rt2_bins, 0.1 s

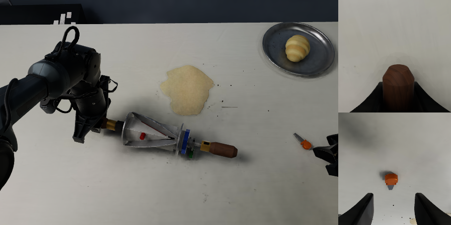R 306 -324 55, 43 36 -83, -55 83 7, 41. L 384 186 34, -2 4 -100, 97 -26 -3, 27. Camera 66 22 640, 49 -1 -87, -1 -100 0

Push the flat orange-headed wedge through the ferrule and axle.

0 128 128 128 128 128 128 149 128 128 128 128 128 128 255
